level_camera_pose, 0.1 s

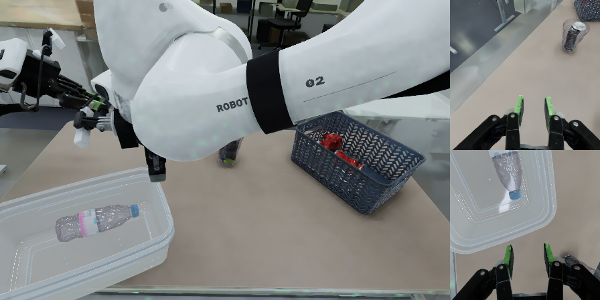R -117 363 387, -8 97 24, -25 -25 93, 46. L -310 333 585, 68 60 43, 54 0 -84, 34. Camera 552, 4 62 78, 100 -6 0
R471591347492597524475475593046 L423583396568560543554500416034

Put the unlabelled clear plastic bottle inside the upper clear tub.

R479591349491597521480477595047
